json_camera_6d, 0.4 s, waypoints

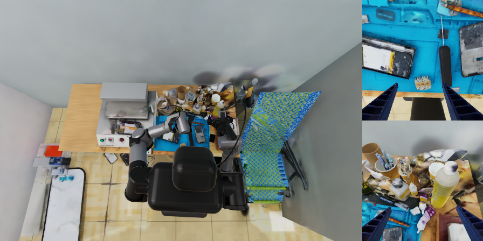R 253 -39 1107, -10 -61 79, 99 -12 3, 103. L 9 95 1179, 1 26 97, 100 0 -1, 73. Camera 1288, -1 -30 -95
{"right": {"position": [0.253, -0.039, 1.107], "rotation": [-0.076, -0.786, -0.613, 0.992, -0.120, 0.030], "gripper": 0.103}, "left": {"position": [0.009, 0.095, 1.179], "rotation": [0.005, -0.966, 0.257, 1.000, 0.002, -0.012], "gripper": 0.073}}

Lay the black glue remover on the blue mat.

{"right": {"position": [0.253, -0.039, 1.107], "rotation": [-0.076, -0.786, -0.613, 0.992, -0.120, 0.030], "gripper": 0.103}, "left": {"position": [0.076, 0.122, 1.259], "rotation": [-0.157, -0.941, 0.300, 0.988, -0.151, 0.043], "gripper": 0.060}}
